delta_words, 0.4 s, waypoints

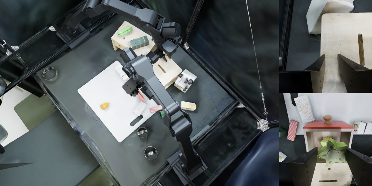R 10 907 301, 4 100 7, -66 -3 75, 42. L 141 937 445, 38 86 -35, -74 5 -67, 21. Camera 1061, 0 96 27, 100 0 0

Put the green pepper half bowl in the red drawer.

R right 11 down 18 away 13 tipnear 3 tipleft 2 close 7 L left 1 down 5 near 1 tipleft 1 open 1
